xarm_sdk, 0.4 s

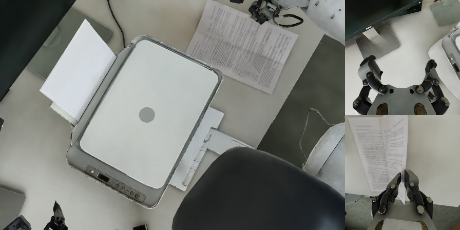R 372 -590 91, 33 10 -94, 27 -96 -1, 8. L 451 240 188, 80 -14 -59, -16 -99 2, 120. Camera 179 47 1257, 16 -20 -97, -78 -62 0
right.set_servo_cartesian([371.5, -589.8, 91.4, -179.3, -20.2, 15.2])
right.set_gripper_position(56)
left.set_servo_cartesian([451.1, 240.5, 188.1, 178.1, -53.9, -7.7])
left.set_gripper_position(850)

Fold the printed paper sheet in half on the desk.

right.set_servo_cartesian([366.7, -575.8, 107.0, -179.9, -19.8, 15.6])
right.set_gripper_position(0)
